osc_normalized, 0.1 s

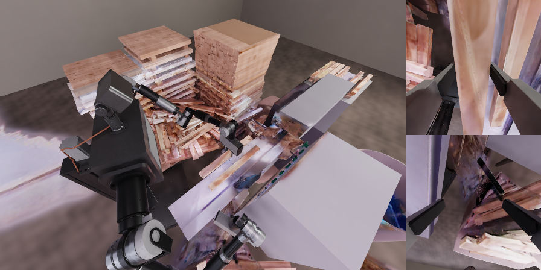R 310 -432 54, -6 1 -100, 64 -77 -5, 82. L 518 -47 64, 5 -4 -100, 33 -94 5, 42. Camera 184 -451 930, 20 56 -80, 94 -34 0

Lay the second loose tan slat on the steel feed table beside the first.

[0.000, 0.000, 0.000, 0.000, 0.000, 0.000, -1.00, 0.000, 0.000, 0.000, 0.000, 0.000, 0.000, 0.31]
